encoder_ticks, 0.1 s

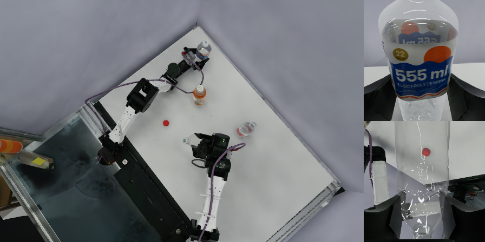R joints 39 123 127 -72 -17 95, 336 62 210, 11 45 -88, -78 -51 -36, 52. L joints 12 152 95 70 16 -4, 671 399 82, 97 -7 22, -7 -100 1, 67. Camera 223 27 1247, 11 14 -98, 77 -63 0
2494,3445,3496,1226,1854,3124,52,2183,3782,3133,2845,2224,2000,67

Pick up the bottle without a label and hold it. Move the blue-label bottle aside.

2494,3445,3496,1226,1854,3124,10,2184,3800,3143,2869,2231,1997,80
